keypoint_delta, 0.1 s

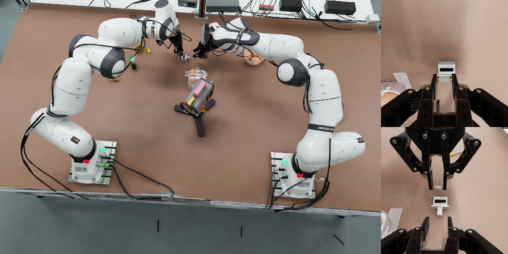R 42 1223 942, -69 72 5, 7 0 100, 36. L -41 1212 944, 24 97 -2, 9 0 100, 27. Camera 1276, 1 93 36, 100 -1 0

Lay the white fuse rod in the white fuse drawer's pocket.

R500500500500500495500500504 L507520503508498474513498527
